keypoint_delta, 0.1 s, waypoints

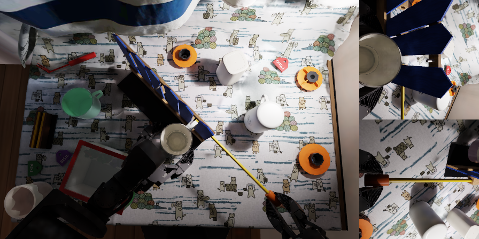R 235 577 -121, -14 82 55, 68 -33 66, 20. L -12 554 35, 54 67 52, 70 -1 -72, 80. Camera 691, -1 99 15, 100 1 0

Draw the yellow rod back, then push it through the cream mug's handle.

R507501488505498505498500499 L500500501472501528530500470
